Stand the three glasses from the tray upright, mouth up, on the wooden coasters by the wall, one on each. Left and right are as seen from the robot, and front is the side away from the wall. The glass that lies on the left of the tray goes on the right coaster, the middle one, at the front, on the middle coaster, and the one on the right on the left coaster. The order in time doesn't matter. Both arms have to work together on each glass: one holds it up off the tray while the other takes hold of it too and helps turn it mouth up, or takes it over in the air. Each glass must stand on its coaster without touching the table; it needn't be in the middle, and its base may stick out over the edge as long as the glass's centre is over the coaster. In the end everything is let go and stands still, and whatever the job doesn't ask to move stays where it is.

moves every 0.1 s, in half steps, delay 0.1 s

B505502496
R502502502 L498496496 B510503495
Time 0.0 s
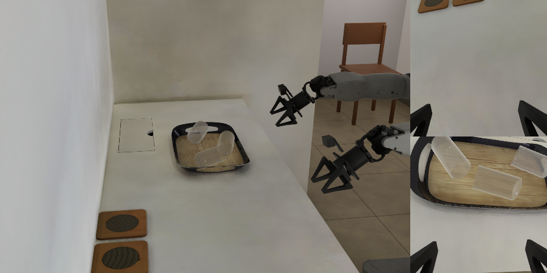C522 R566663694421561503490483598089e717635700 L577661548420558484493518598089e728635569 E500547

R502502502 L498494496 B514504494
L500496498 B518505493
R502502502 B519506493
R502502502 B519506493
B519506493
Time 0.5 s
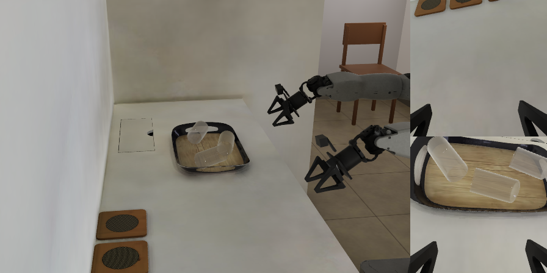C522 R563663694421561504492483598089e714635699 L572661549420558485494518598089e723635567 E500547

B519506493
B519506493
B519506494
B519507494
B519507493
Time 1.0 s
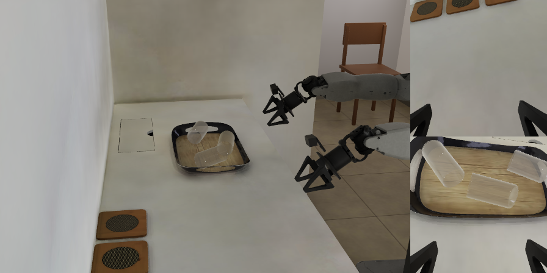C522 R558663695421561505493483598089e709635697 L564661549420558487496518598089e716635565 E500547

B519507493
B519506493
B519506493
B519506493
B519506493
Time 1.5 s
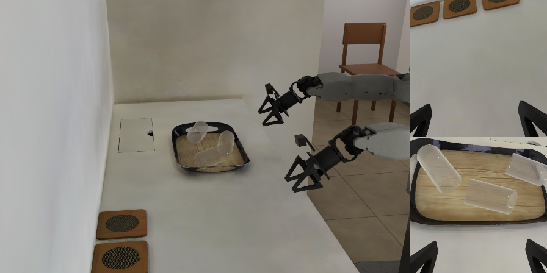C522 R554663696421561507495483598089e705635695 L557661550419558488498518598089e709635563 E500547

B519506493
B519506493
B519506494
B519506494
B519506493
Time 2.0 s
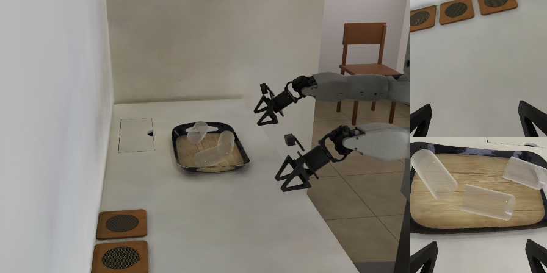C522 R549663697421561508497483598089e700635693 L550661551419558489500518598089e702635561 E500547

B519506493
B519506493
B519507493
B519507494
B519507494
